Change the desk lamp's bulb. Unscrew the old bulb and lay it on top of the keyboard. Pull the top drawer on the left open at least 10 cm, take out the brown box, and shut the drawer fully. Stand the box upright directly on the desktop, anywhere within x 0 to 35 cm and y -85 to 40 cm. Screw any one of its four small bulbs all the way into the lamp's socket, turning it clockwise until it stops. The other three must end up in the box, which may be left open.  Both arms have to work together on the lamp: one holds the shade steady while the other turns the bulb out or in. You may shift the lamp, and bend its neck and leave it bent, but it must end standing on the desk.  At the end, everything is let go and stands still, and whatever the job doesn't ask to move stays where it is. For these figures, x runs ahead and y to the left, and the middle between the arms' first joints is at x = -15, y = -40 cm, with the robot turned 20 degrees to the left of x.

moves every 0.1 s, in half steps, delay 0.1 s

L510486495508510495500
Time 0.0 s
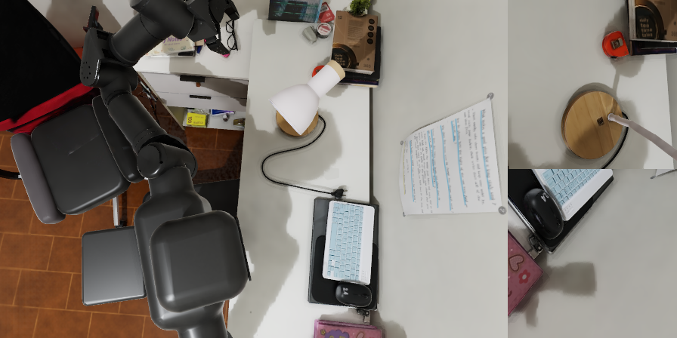C579 R553668146563559550563498422105e448664105 L487670377557581487479499402105e404664347

L521474489516518489500
L539448477532536477500
L555430468542550469500e498508499
L559420463547556465500e502504501
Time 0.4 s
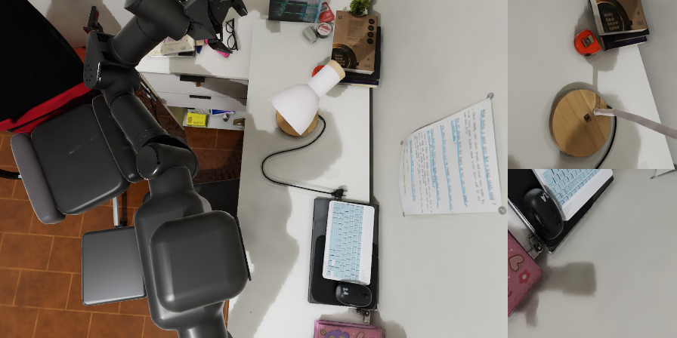C579 R553668146563559550563498422105e448664105 L494662374564576488460519410105e405666347

L558418465548556466500
L561416464549558464500
L562418463548558463500
L561418464547558465500
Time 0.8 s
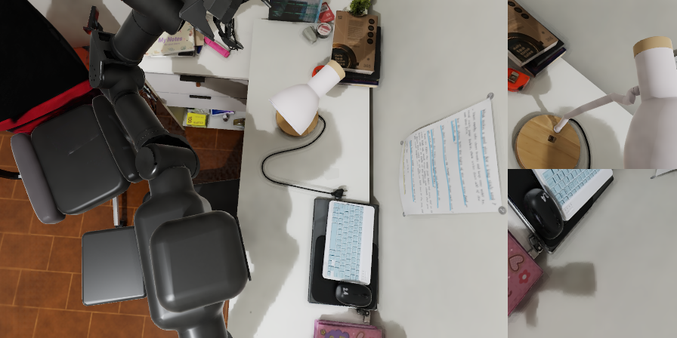C579 R553668146563559550563498422105e448664105 L506644366576563484439560448105e408667349

L563418465548558466500
L561426464547556465500
L557436464547556465500
L547470461547556465487
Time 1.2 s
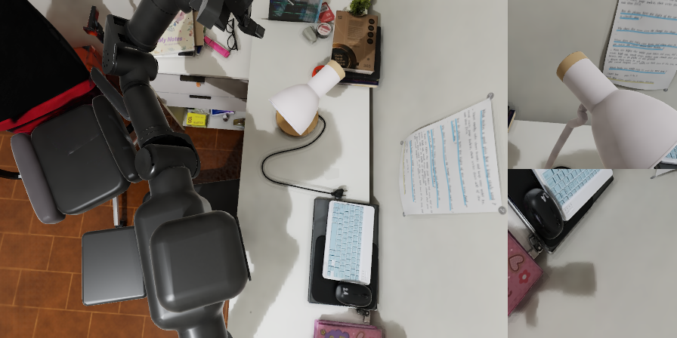C579 R553668146563559550563498422105e448664105 L521626356581549468451587509105e420661355

L542498458546556467487
L532522463539548474481
L525530466534540478488
L515524479524528484490
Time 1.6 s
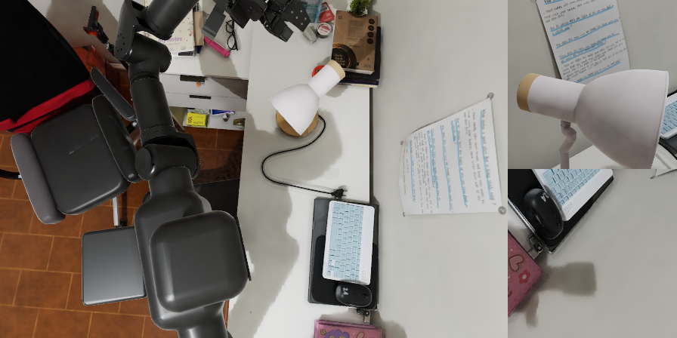C579 R553668146563559550563498422105e448664105 L527627347577544454478586546088e430655358

L511516486513518489495
L507508497505506496500
L503504499
hold
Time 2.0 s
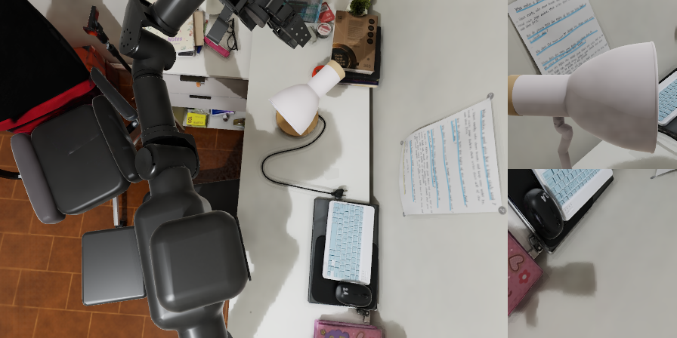C579 R553668146563559550563498422105e448664105 L529630345575543450489583555081e433653359

hold
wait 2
L515514495
L529524487
R500498519503496499500 L551544473500502504490
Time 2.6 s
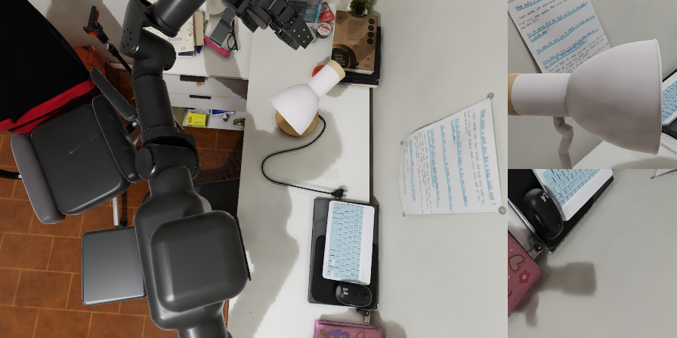C579 R553668146563559550563498422105e448664105 L531631344575543450489583555081e434653359

R501498540504494498500 L569558462500502504490
R503494581508488495495 L567556459500502504485
R504492610511482493495 L556544461501502503490
R504492626514478492492 L540528468500502500491
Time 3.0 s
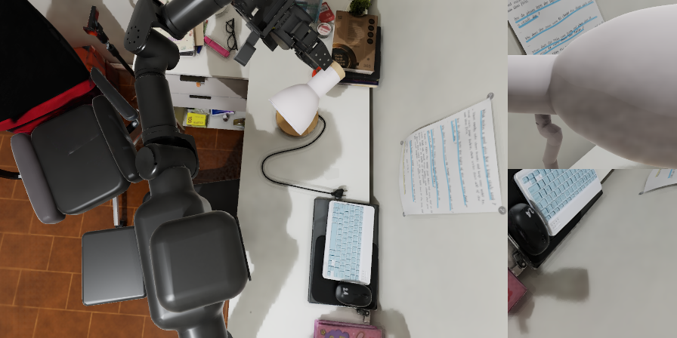C579 R554667157562555556567500426103e451664104 L544641337574544450488583555067e437652359

R503494630514478492495 L528520477499500502495
R501494634513476494493 L513510489499500502460
R498496634513476494495 L503504495500502500460
R499498633513478494493 L507498504502490501460
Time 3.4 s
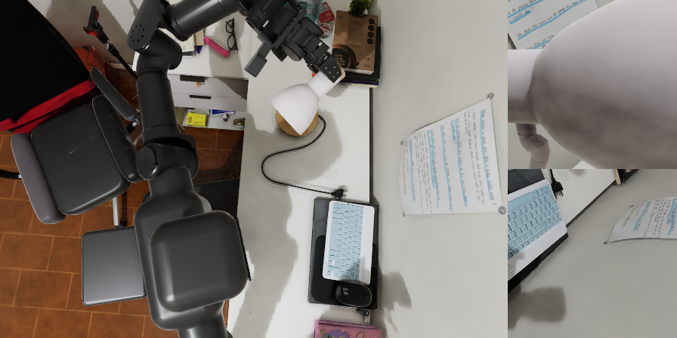C579 R555664184556545570577503437094e462663101 L548644334574544449488583555050e438652359

R498500634512476496495 L513496510502480501460
R497498636512476496494 L514498515503472499460
R497500633515476495495 L514498520501466498490
R497502633515476495493 L514498515501464498490
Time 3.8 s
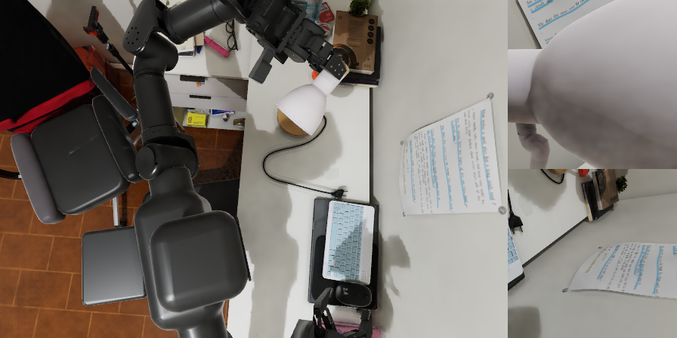C579 R556662211547533582586503450087e482658100 L551644336581545462478582552050e435654359

R497504633512476496495 L515498514500466500490
R497500633512476496493 L513498513500468500490
R500500631514478497495 L513498517501466498490
R502500632512478496494 L511498516501466498490
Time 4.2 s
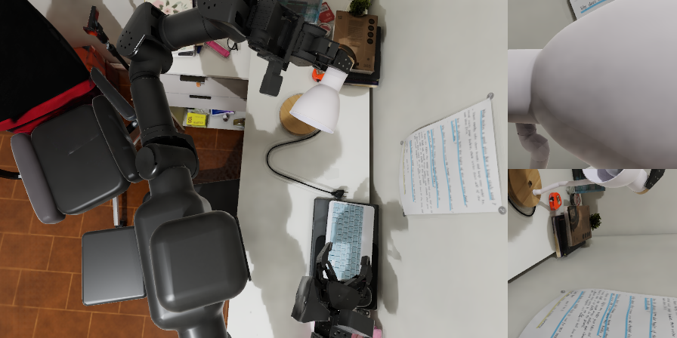C579 R556660238534522591593502465079e508653108 L555644340588545485466583545050e431656358

R502502632512478496500 L511498516502466501490
R500500631516480496493 L511498516502466501490
R499502630521480496494 L512498514501466498490
R492504630531482495491 L508502510501474498490
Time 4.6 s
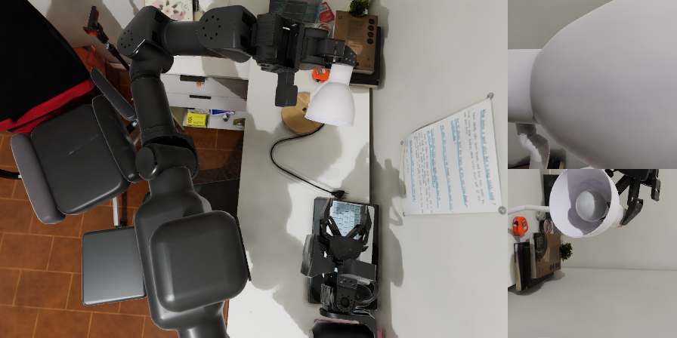C579 R556658265521509597598500479072e532653126 L557644345589545509455582534050e432655359

R485506629540482496494 L507504504500482500490
R481514610540484499493 L504504500500492500490
R485516591537488501495 L503504499
R491516562525494501500
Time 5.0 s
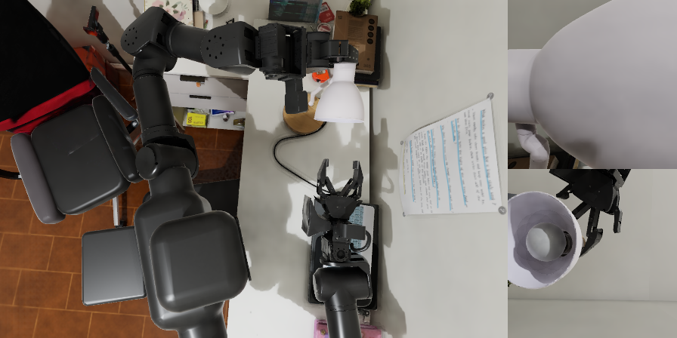C579 R553656289508479598600499491063e546665149 L558644347587545519452582529050e434654359

R494512541516496500500
R500504519509498501500
R500502507
hold
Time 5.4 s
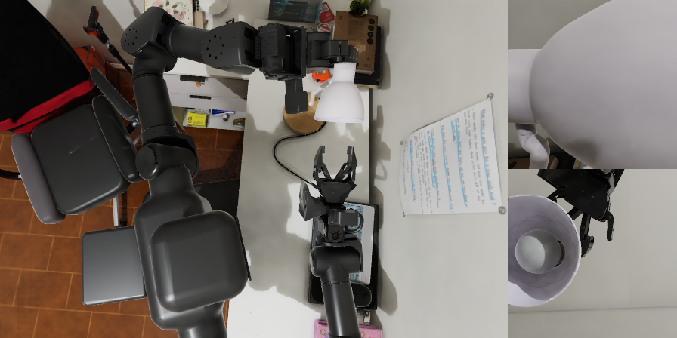C579 R552658296506470595600500494062e548673160 L558644347588545519452582529050e434654359

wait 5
R502496515
R503492530497502501500
R506484560496504500500
R506474583496506500500
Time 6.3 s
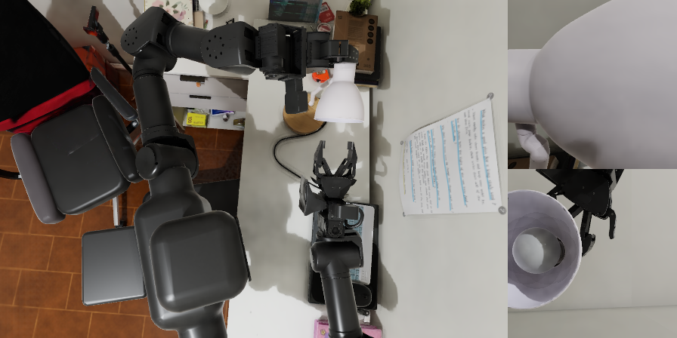C579 R552657301507471595600501493062e549673164 L558644347588545519452582529050e434654359

R504472582
R505474573
R508480556500502500495
R504484544500502500495
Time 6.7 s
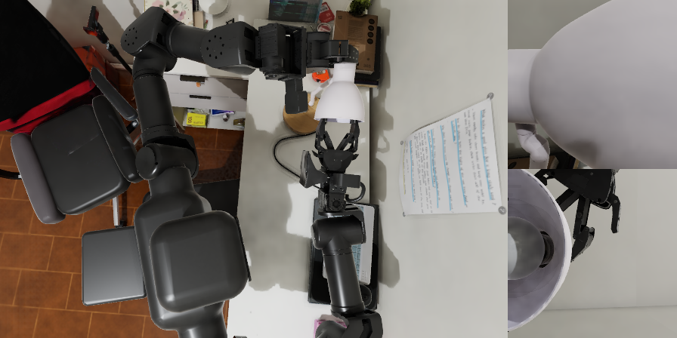C579 R553652317509472596600501491061e550671178 L558644347588545519452582529050e434654359

R505488531
R504492524
R504496512498500499460
R501498503498498499460
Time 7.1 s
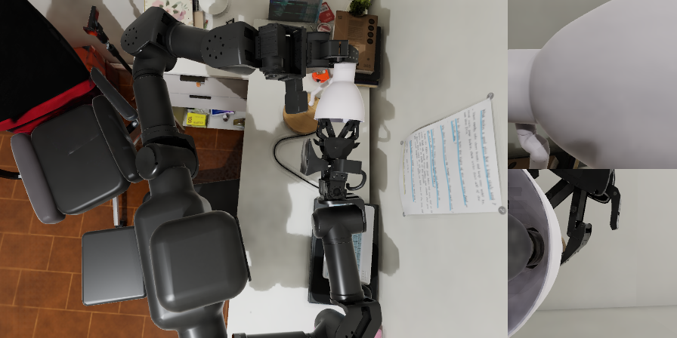C579 R554651323510472596600501490055e550671185 L558644347588545519452583529050e434654359

R502498501500500500460
R502498501500500500460
R502498501500500500460
R500498500499504486490
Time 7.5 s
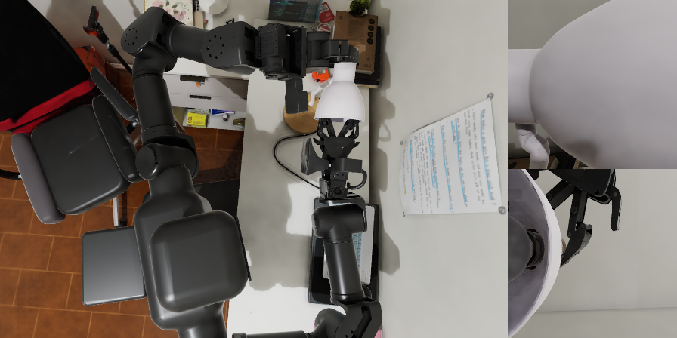C579 R554651323509472596600501491054e550670185 L558644347588544519452583529050e434654359

R500498500498508473490
R500498500495514450490
R500500500493520430490
R500500500492522420490
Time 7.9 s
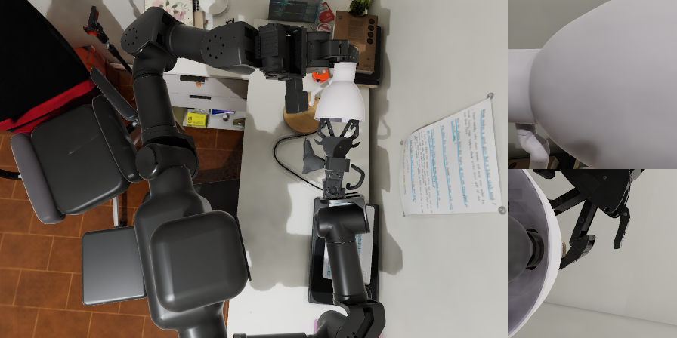C579 R554651323509472595595473483054e550666185 L558644347588544519452583529050e434654359

R500500500490522419490
R500500500490524419490
R497500501491524418490
R497502498490522419490
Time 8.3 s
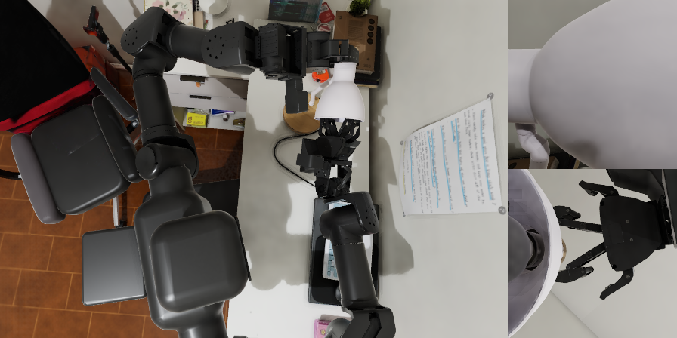C579 R554650323510471595559424471054e551654185 L558644347588544519452583529050e434654359

R497502493490522419490
R496504491493520430490
R496506491493516442490e494464499
R497506493494512459490e497482498
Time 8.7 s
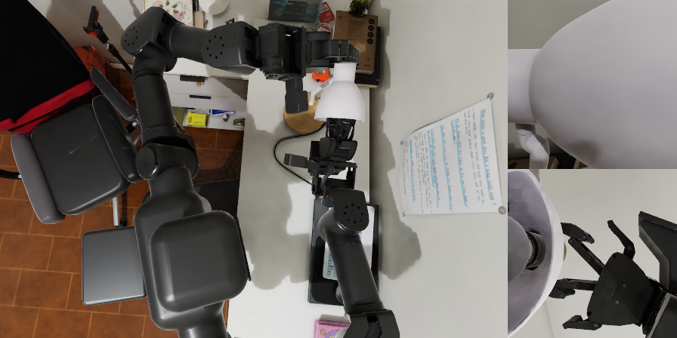C579 R554650321509471595500404471054e550643185 L558644347588544519452583529050e434654359

R496506495497508475490
R497506498497502489490
R497506498
R498504499
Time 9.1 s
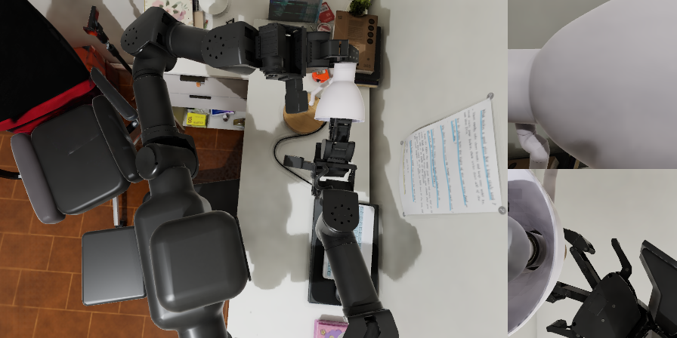C579 R554651321509471595489405472054e549641185 L558644347588544519452583529050e434654359

R498504499
R498504499
R498506499
R497504501
R497504501
R497504501
R497504501
R497504501
hold
R496510479
R494516459
R494526421500502504490
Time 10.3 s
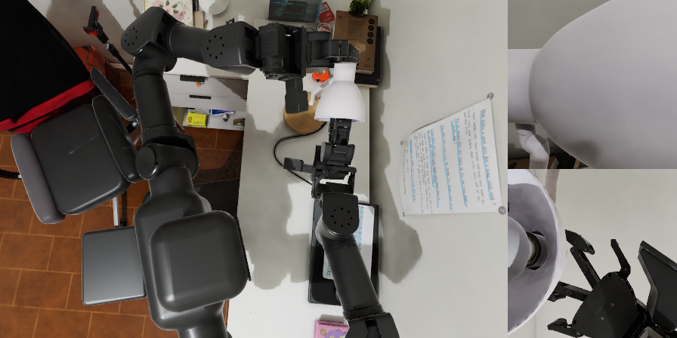C579 R553652318509472596489404473054e549641181 L558644347588544519452583529050e434654359

R498524391502504508490
R510530375503510530490 L499502497500500500531
R519534371503516549490 L499502497499500502531
R524544379504520568490 L500500500500500500526
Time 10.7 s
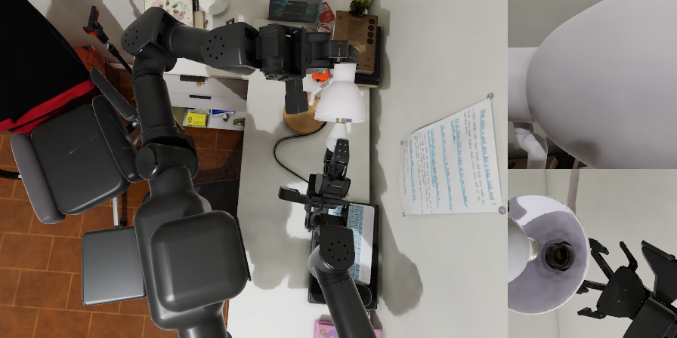C579 R554659296518474595503404473054e549643163 L558645346587545518451582529062e434654359

R528548388505522578490e471562389 L501494503501498498509
R527550397506524579490e466560402 L484482507
R530554404505526580490 L466474510
R529554405505524580490 L434462528499498497500
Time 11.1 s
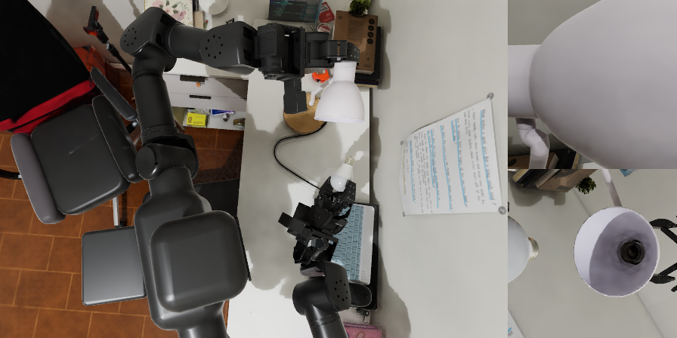C579 R559672274543491590551420468054e543653141 L556644347587545519451582529079e432655358

R530550404506524579490 L410460541499494495500
R533554403505526578490 L405498562498484487494
R534554404503526576490 L410542567499478486494
R538572413504524568490 L417570569498476487490
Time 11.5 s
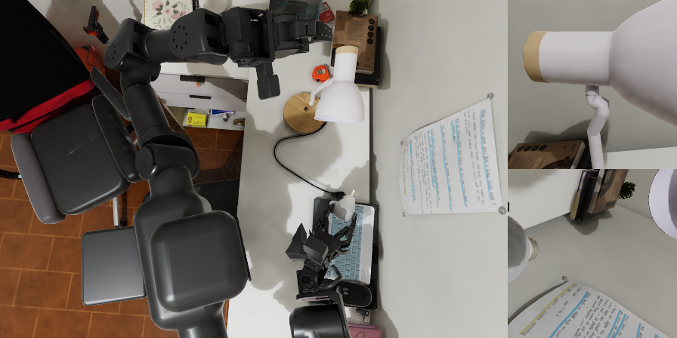C579 R564687252554525580583469454054e531657124 L536643360588539528454586523075e415665352

R543588421504522556490 L419572568497474486493
R542600439500516542490 L419576568497474486491
R538592455500512528490 L419576568497476486494
R526568472500508516490 L416580562496476488491
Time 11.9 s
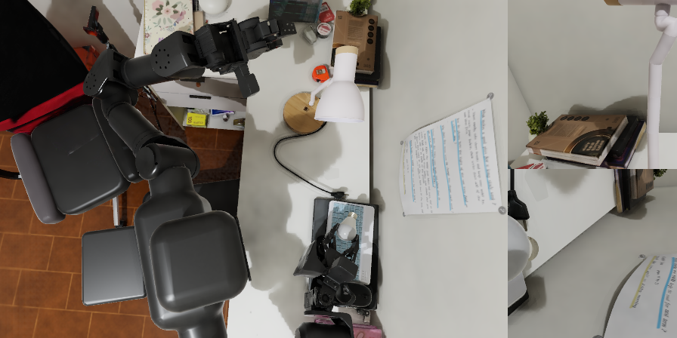C579 R570702242552539576584495446054e524660117 L521655373586531542460591515066e398677339

R521548477498506511490 L413580560497474486493
R513522487 L411584547497476486491
R511506493 L407588538496476488493
R509500496 L406590525496476488491
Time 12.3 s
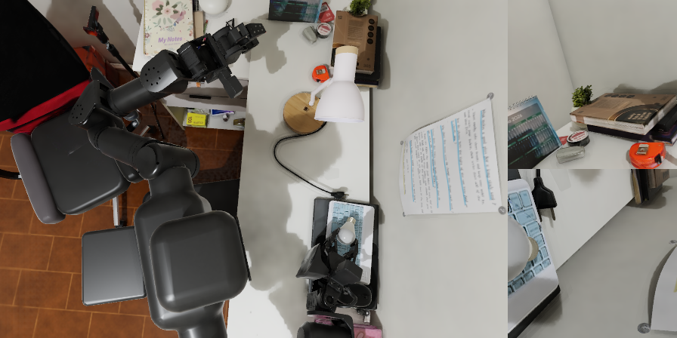C579 R572710239551543575583500444054e523661117 L502671385579522557469595507056e385686318

R509500496 L406590516496478488494
R507500497 L406592502495480490492
R507500497 L403594495495480490495
R507498497 L404592482495482490493
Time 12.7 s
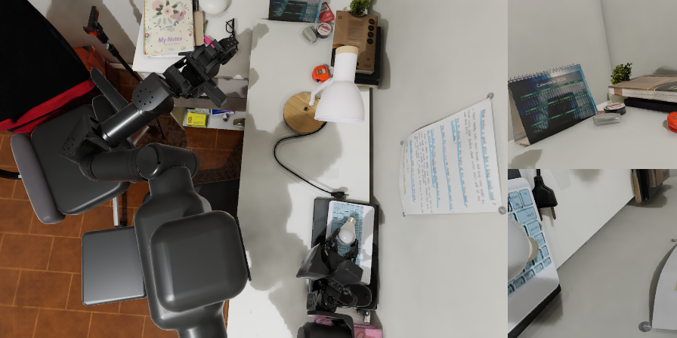C579 R572710239551543575583501444054e523661117 L482689388571516568477597501047e378689293

R505498499 L403592474496482491495e481454400
L406590467495484492493e468404434
L403596460493484496495
L401596459496484495494
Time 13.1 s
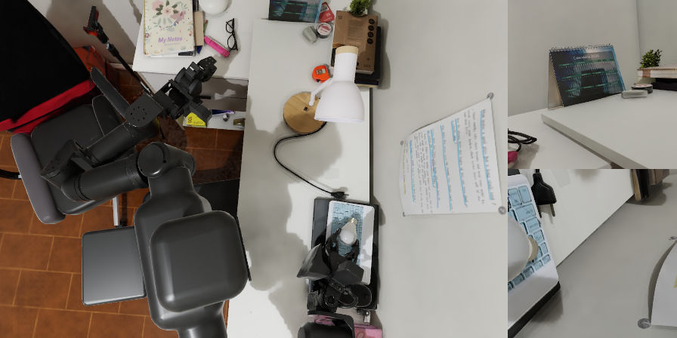C579 R573710238551543574582500443054e523661117 L461708381563511577486599498038e374678275

L401598459494484494500e488424493
L401598459493484496494e492448498
L404594458493484496500
L417582464496486495495
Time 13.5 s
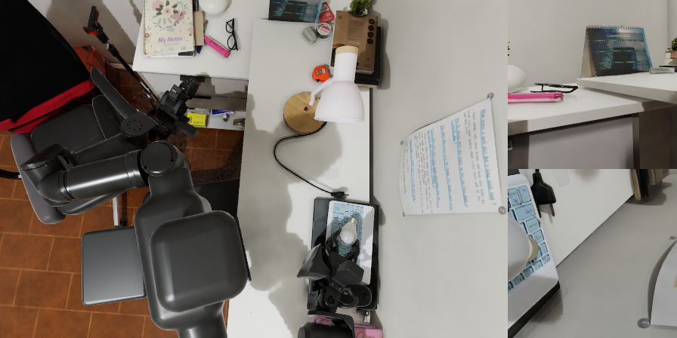C579 R573710238551543574582500443054e524661117 L443724374556509582492600495033e371666272

L430568469496488495500e498494511
L451548480498492496500e494486525
L469534486
L484516492
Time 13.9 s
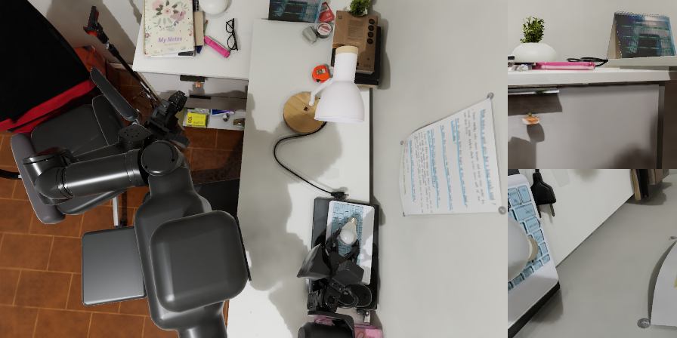C579 R573710238551543574582500443054e524661117 L431735369550508586496600493029e371665273

L494506499e499494509
Le499494509
hold
R500504500
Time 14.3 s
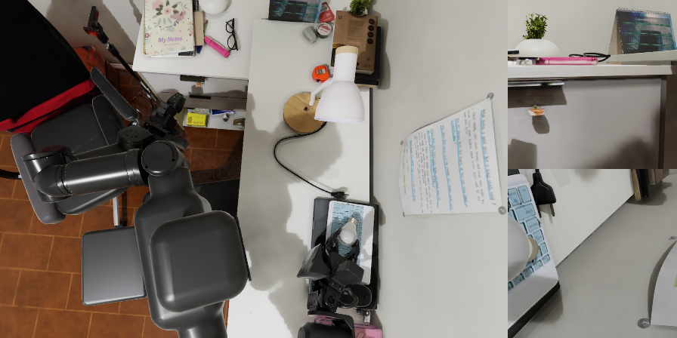C579 R573710238551543574582500443054e524662117 L430737368550508586496600493029e371664274

R500508500
R500508500
R498510499
R498510499
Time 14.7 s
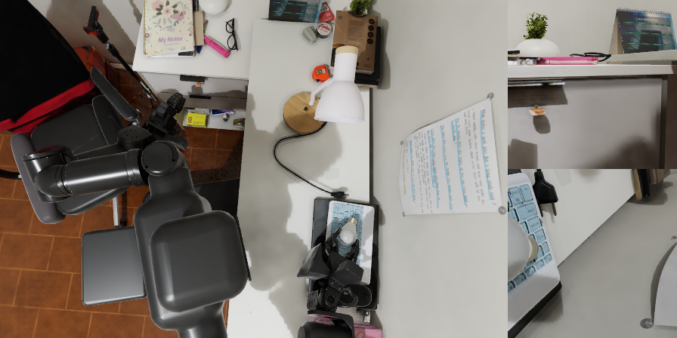C579 R573711238551543574582500443054e524662117 L430737368550508586496600493029e371664275

R498512499
R498508499
R498508499
R500508500
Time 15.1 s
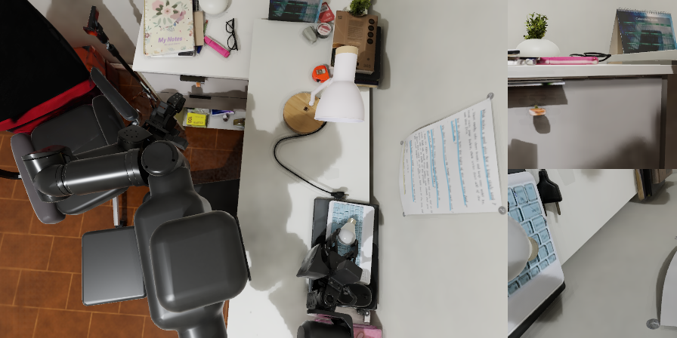C579 R573712238552543574582500443054e524662117 L430737368550508586495600493029e371664275

R499510502
R497508501
R497512498
R497514498
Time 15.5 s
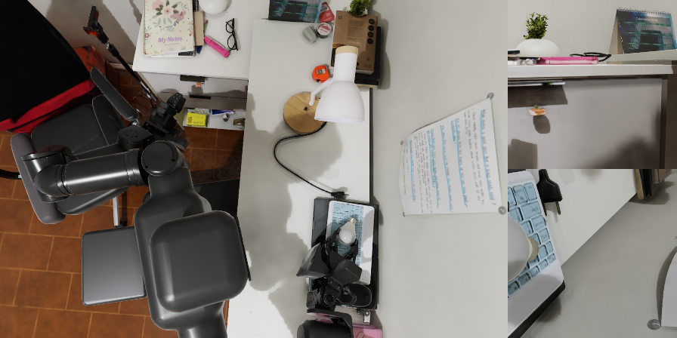C579 R573713238552542575582500443054e524663117 L430737368550508586495600493029e371664275

R497518498
R497516498
R497516498
R497516498
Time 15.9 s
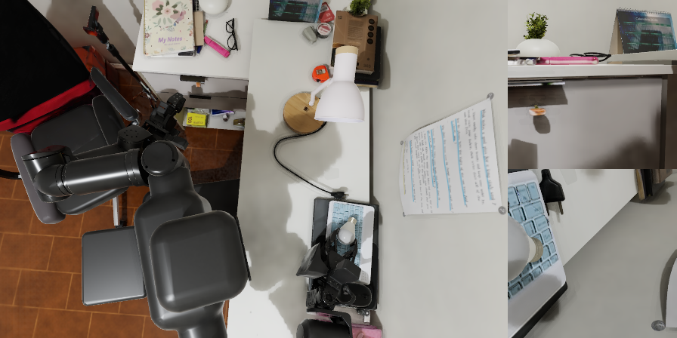C579 R573714239552542575582500443054e524663117 L430737368550508586495600493029e371664275

R497518498
R499514497
R498514496
R500500500500500500490
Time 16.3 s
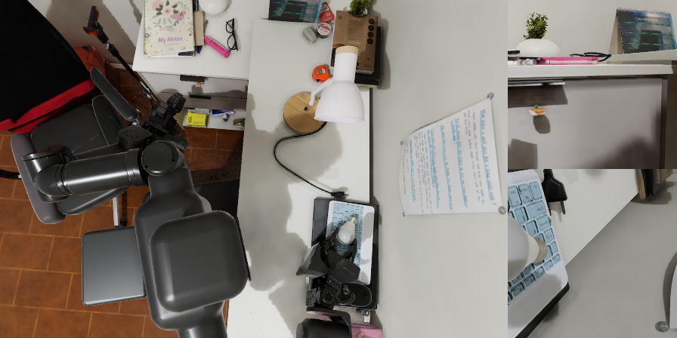C579 R573715239552542575582500443054e525664118 L430737368550508586495600493029e371664275

hold
hold
hold
R500502500500500500521 L504500516
R500502500500500500521 L506502532
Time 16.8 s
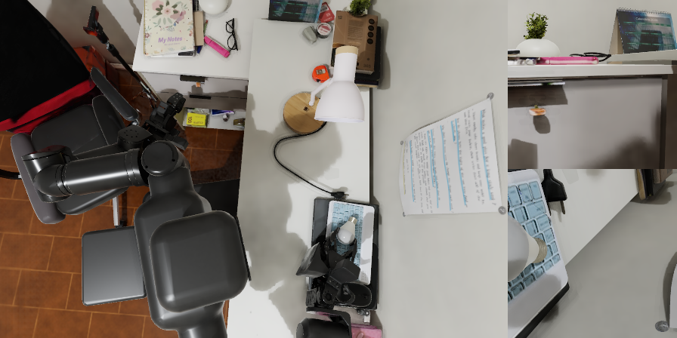C579 R573715239552542575582500443055e525664118 L430737369550509586495600493029e371665278

R500502500500500500518 L514504558e496508568
R500500500500500500506 L517508576e498508588
R493486491 L519504565500500500494
R488472481 L514502550500498500494
